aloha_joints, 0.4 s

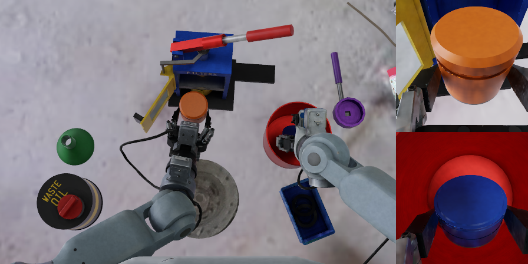R joints -54 43 -22 101 89 -32 51, 353 -224 84, 29 0 -96, -1 -100 0, 67. L joints 65 -62 30 -97 -33 1 -47, 411 35 167, 87 -14 -48, -17 -99 -1, 66. Camera 127 26 1329, 19 0 -98, 0 -100 0
[1.129, -1.077, 0.519, -1.694, -0.568, 0.020, -0.818, 0.65, -0.944, 0.759, -0.386, 1.761, 1.548, -0.552, 0.898, 0.66]

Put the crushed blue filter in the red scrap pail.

[1.088, -1.232, 0.507, -1.548, -0.554, 0.013, -0.893, 0.25, -0.892, 0.806, -0.471, 1.612, 1.498, -0.508, 0.809, 0.26]
